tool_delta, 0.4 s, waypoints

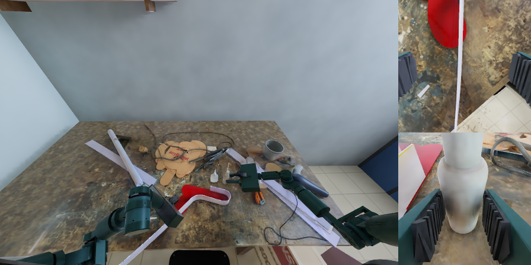R 176 729 416, -89 42 16, 18 1 98, 32. L -112 641 213, 16 97 18, 73 1 -68, 80. Base. Camera 775, 0 66 75, 100 0 0

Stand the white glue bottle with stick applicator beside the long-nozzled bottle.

R498500500500500500523 L500500500 B500500500
